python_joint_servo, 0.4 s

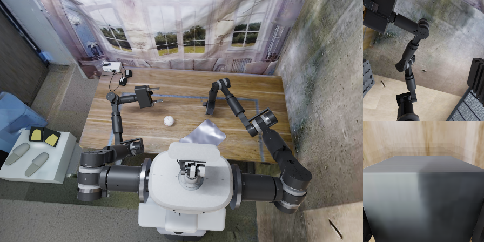R joints -33 94 49 -40 32 90 -58, 622 -129 40, 0 1 -100, 100 -7 0, 51. L joints -115 -97 74 -80 -88 95 -41, 583 214 258, 12 -98 18, 43 21 88, 80. Camera -172 26 1388, 45 3 -89, 7 -100 0
right.servo_j([-0.580, 1.634, 0.848, -0.701, 0.559, 1.569, -1.007])
right.gripper.move(0.051)
left.servo_j([-2.010, -1.695, 1.293, -1.394, -1.544, 1.659, -0.712])
left.gripper.move(0.080)

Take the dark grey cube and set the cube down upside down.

right.servo_j([-0.587, 1.638, 0.849, -0.682, 0.554, 1.549, -1.015])
right.gripper.move(0.068)
